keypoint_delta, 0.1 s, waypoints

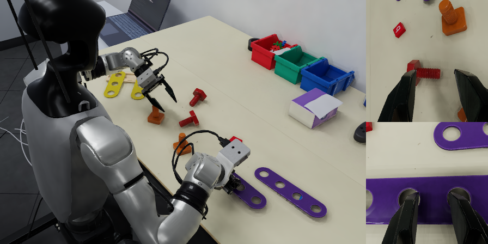R 125 684 617, 50 73 47, 62 7 -78, 31. L -43 624 856, 62 61 -49, -78 53 -33, 41. Camera 708, 0 63 78, 100 0 0

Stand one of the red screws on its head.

R501500497522502473483497522 L507498495487517514496508500
